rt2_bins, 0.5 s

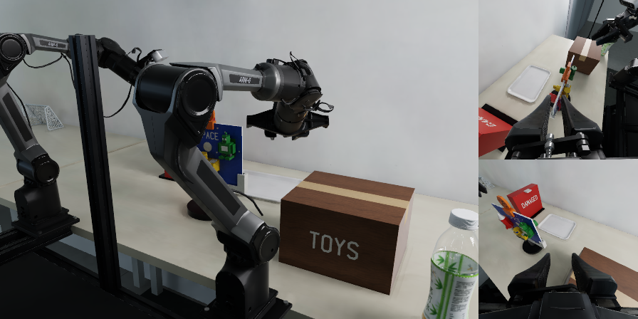R 265 -225 268, 67 46 -58, 56 -83 -1, 42. L 295 116 300, 37 -73 -58, -89 -45 1, 21. Camera -507 -614 491, 79 52 -31, 55 -84 0

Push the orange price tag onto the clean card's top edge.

0 128 128 128 128 128 128 149 119 169 109 129 133 173 200
